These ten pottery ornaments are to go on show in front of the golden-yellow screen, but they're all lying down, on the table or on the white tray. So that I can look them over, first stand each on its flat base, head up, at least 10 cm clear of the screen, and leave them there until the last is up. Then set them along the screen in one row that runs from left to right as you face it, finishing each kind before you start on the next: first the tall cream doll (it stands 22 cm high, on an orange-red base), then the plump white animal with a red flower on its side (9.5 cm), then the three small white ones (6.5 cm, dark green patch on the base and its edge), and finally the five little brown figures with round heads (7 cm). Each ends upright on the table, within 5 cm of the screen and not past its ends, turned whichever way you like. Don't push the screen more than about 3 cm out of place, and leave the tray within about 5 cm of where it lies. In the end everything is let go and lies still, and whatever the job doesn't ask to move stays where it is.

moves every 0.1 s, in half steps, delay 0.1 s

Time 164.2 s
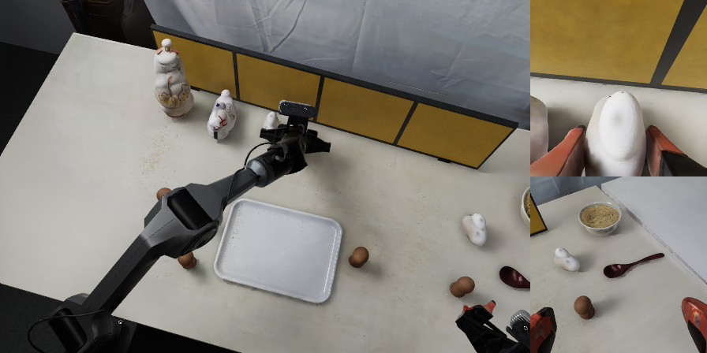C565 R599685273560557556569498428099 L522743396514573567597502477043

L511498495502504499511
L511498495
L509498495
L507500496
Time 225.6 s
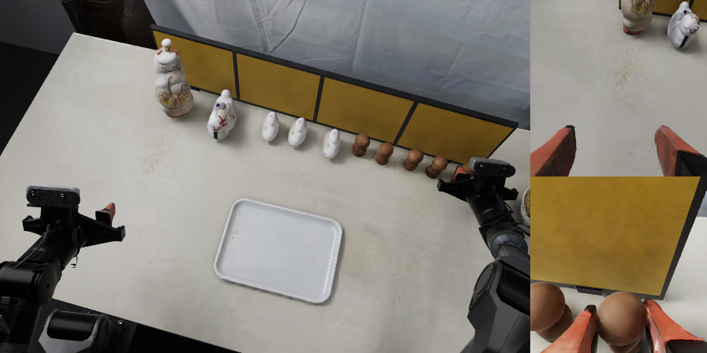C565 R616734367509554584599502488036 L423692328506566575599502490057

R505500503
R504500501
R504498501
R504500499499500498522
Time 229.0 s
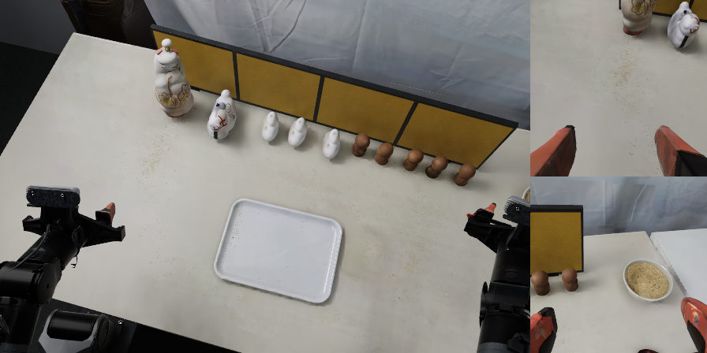C565 R610681317551549570585482451098 L423692328506566575599502490057

R387548375485490529500
R388556394485484529500
R390560410486480526500
R409552433489480522500
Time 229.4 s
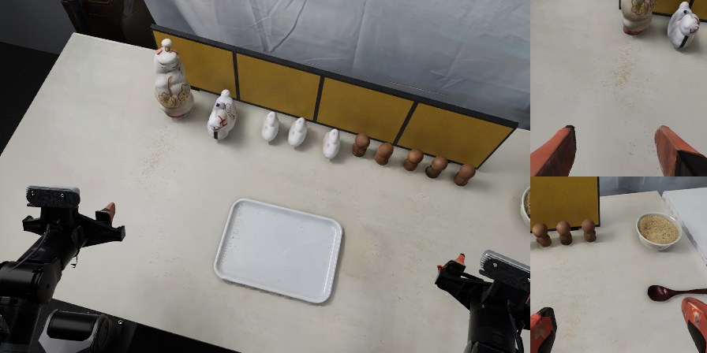C565 R594685296543560568588490453099 L423692328506566575599502490057

R429544451492484517500
R456528475495488512500
R475520490496494507500
R487514499497496505500
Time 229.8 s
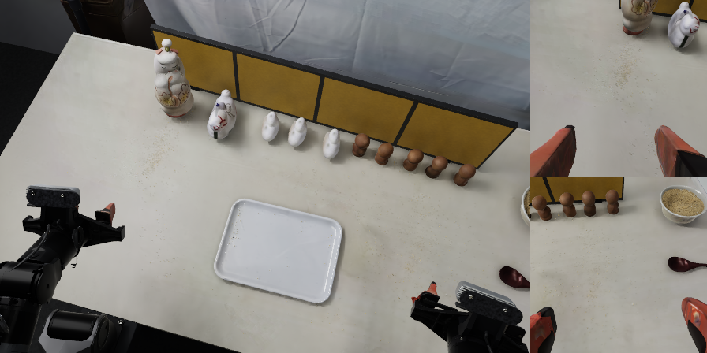C565 R582690286531565569592496462099 L423692328506566575599502490057

R494512500
R496512501
R496510501
R496508501
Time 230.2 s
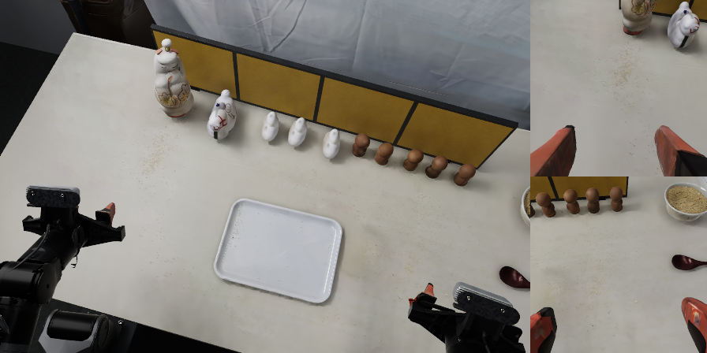C565 R581691286530566569593497463099 L423692328506566575599502490057

R498506501
R499504502
hold
hold
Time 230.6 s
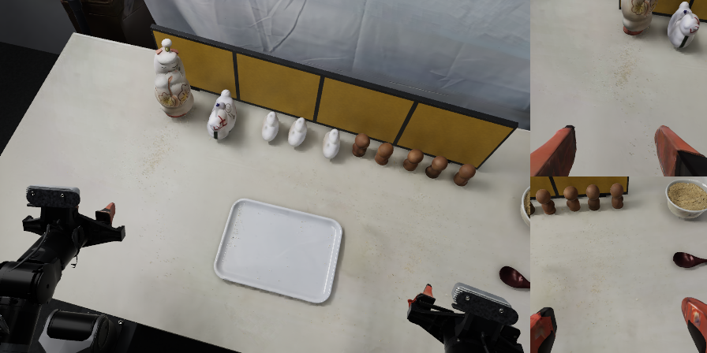C565 R580692285529566569593497463099 L423692328506566575599502490057

hold
hold
hold
hold
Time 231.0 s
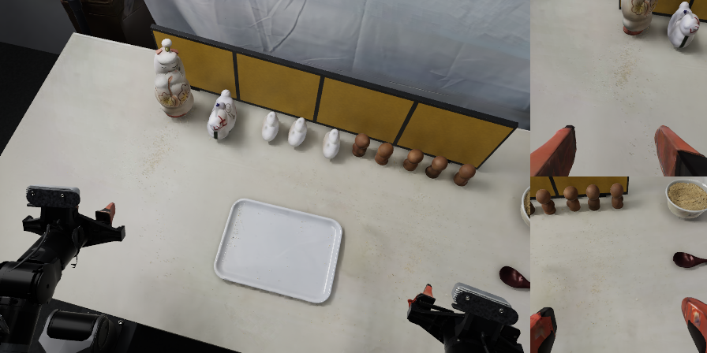C565 R580692285529567569593497463099 L423692328506566575599502490057

hold
hold
hold
hold
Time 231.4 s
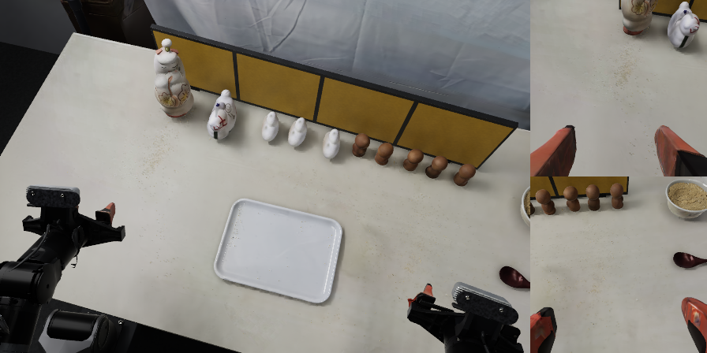C565 R581692286529567569593497463099 L423692328506566575599502490057

hold
hold
hold
hold
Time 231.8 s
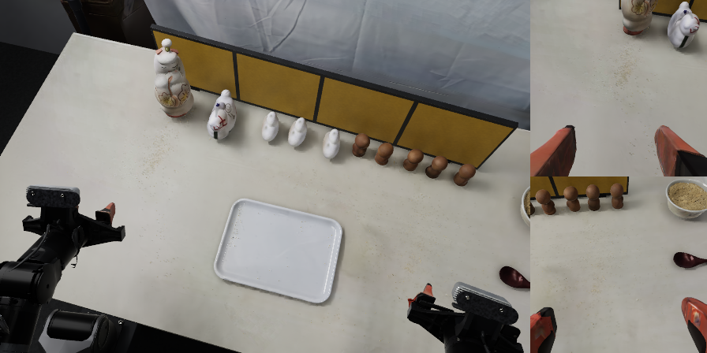C565 R581692286529567569593497463099 L423692328506566575599502490057

done
